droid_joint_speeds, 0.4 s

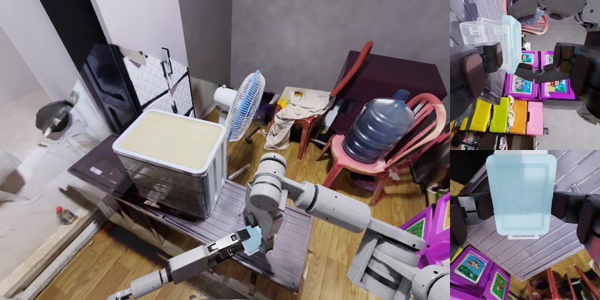R joints 137 -95 22 80 43 -103 136, 407 -126 80, 0 -1 -100, 92 39 0, 80. L joints -75 -79 143 -67 19 -37 -98, 376 -74 105, 41 -91 -9, 1 -10 100, 96. Torso joints 338. Base. Camera 62 1 942, 69 0 -73, 0 -100 0

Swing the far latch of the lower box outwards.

[-0.01, -0.01, 0.01, 0.00, -0.01, 0.00, -0.01, 0.70, 0.02, 0.04, -0.02, 0.01, -0.01, -0.06, 0.01, 0.02, 0.000, 0.000, 0.000, 0.000]
